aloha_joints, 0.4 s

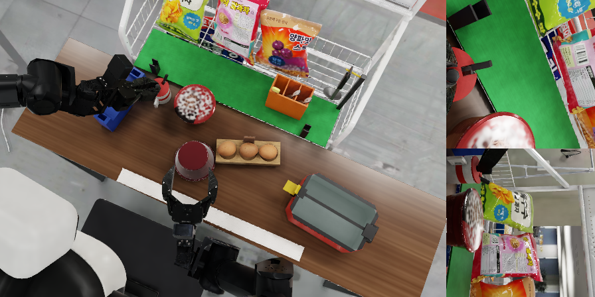R joints 140 -134 -62 -92 -23 -51 -73, 360 -115 120, 95 33 0, 33 -95 0, 92. L joints -61 48 -86 -104 87 24 30, 528 76 96, 60 -36 -71, -50 -87 2, 13. Camera 175 -279 1249, 22 9 -97, 39 -92 0
[-1.063, 0.841, -1.495, -1.807, 1.511, 0.427, 0.520, 0.14, 2.442, -2.340, -1.077, -1.601, -0.395, -0.887, -1.269, 1.00]

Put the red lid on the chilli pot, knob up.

[-1.057, 0.843, -1.497, -1.820, 1.511, 0.423, 0.533, 0.00, 2.442, -2.340, -1.077, -1.601, -0.395, -0.887, -1.269, 1.00]
